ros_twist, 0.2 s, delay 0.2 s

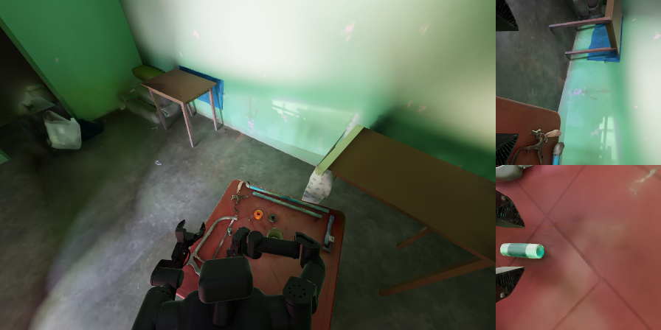R 259 -6 57, -29 19 -94, -46 -89 -3, 46. L 478 217 195, 95 -16 -27, -16 -99 1, 108. Camera -46 -55 1262, 66 -4 -75, -4 -100 2

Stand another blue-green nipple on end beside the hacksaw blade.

right_twist: {linear: {x: -0.004, y: 0.002, z: -0.008}, angular: {x: -0.01, y: 0.12, z: -0.04}}
right_gripper: {position: 0.047}
left_twist: {linear: {x: 0.000, y: 0.000, z: 0.000}, angular: {x: 0.00, y: 0.00, z: 0.00}}
left_gripper: {position: 0.108}
